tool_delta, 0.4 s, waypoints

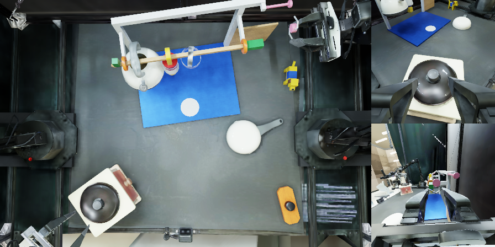R 273 630 272, -95 -29 -12, -14 4 99, 33. L -294 685 -225, 60 52 62, 72 1 -70, 46. Camera 870, -1 100 6, 100 1 0

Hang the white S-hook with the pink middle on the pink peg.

R504504534502505500488 L499500500500500500501
